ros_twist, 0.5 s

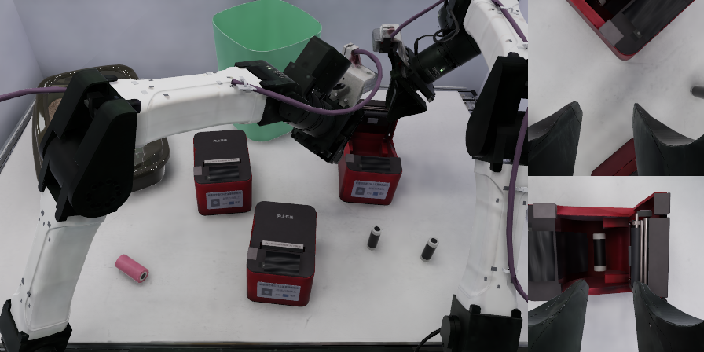R 451 -263 176, 13 66 -74, 99 -12 7, 38. L 347 -133 160, 49 -53 -69, -74 -67 -1, 39. Camera -243 3 699, 69 -2 -72, -1 -100 2

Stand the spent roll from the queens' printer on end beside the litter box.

right_twist: {linear: {x: -0.004, y: 0.010, z: -0.021}, angular: {x: -0.09, y: 0.04, z: 0.04}}
right_gripper: {position: 0.038}
left_twist: {linear: {x: -0.001, y: 0.000, z: 0.003}, angular: {x: -0.01, y: -0.01, z: -0.01}}
left_gripper: {position: 0.039}
